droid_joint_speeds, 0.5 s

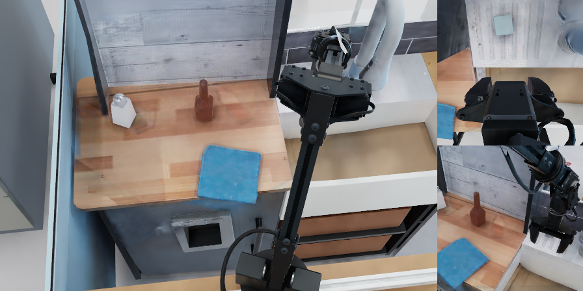R joints -20 33 4 4 55 -26, 358 -128 49, 1 1 -100, 5 -100 -1, 55. Camera -190 93 849, 50 -3 -87, -6 -100 0

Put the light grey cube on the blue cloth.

[0.11, 0.46, -0.93, -0.01, 0.47, 0.14, 0.00]
